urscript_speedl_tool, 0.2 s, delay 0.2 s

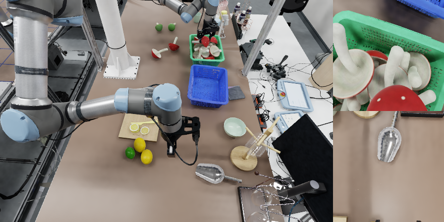R 33 679 294, 9 99 -6, -8 -5 -100, 52. L 305 829 1252, 0 100 0, -96 0 -28, 75. Camera 1011, 1 82 58, 100 -1 0

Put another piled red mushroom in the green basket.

speedl(in_tool([0.000, 0.000, 0.000, 0.00, 0.00, 0.00]), a=5) # right
rq_move(105) # right
speedl(in_tool([-0.001, -0.001, 0.023, 0.00, 0.00, 0.00]), a=5) # left
rq_move(135) # left
